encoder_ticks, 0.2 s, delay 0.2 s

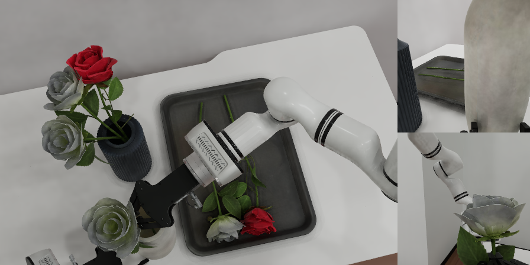R joints 57 101 -129 -51 -38 -71 77, 260 120 295, -35 90 -26, 92 38 5, 3. L joints -5 -83 146 60 12 53 -37, 248 141 98, 33 -85 -42, -93 -36 0, 60. Camera 97 39 1039, 37 -9 -93, -23 -97 0
2698,3197,580,1466,1617,1236,2926,3,1986,1102,3710,2734,2188,2648,1630,60

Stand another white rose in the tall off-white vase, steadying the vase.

2697,3216,578,1511,1615,1218,2903,0,1986,1102,3710,2734,2188,2648,1630,60
